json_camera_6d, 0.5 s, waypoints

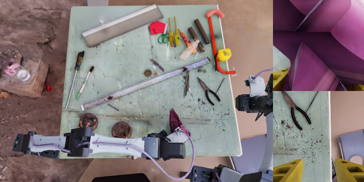R 432 45 896, 0 -1 100, 100 -1 0, 40. L 144 230 1002, 39 4 92, 54 80 -27, 58. Camera 1051, 0 -32 -95
{"right": {"position": [0.432, 0.045, 0.896], "rotation": [-0.008, -1.000, -0.007, 1.000, -0.008, -0.005], "gripper": 0.040}, "left": {"position": [0.144, 0.230, 1.002], "rotation": [0.747, -0.599, -0.287, 0.539, 0.799, -0.266], "gripper": 0.058}}

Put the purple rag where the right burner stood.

{"right": {"position": [0.432, 0.045, 0.896], "rotation": [-0.009, -1.000, -0.008, 1.000, -0.008, -0.004], "gripper": 0.041}, "left": {"position": [0.144, 0.230, 1.004], "rotation": [0.747, -0.599, -0.287, 0.539, 0.799, -0.266], "gripper": 0.092}}
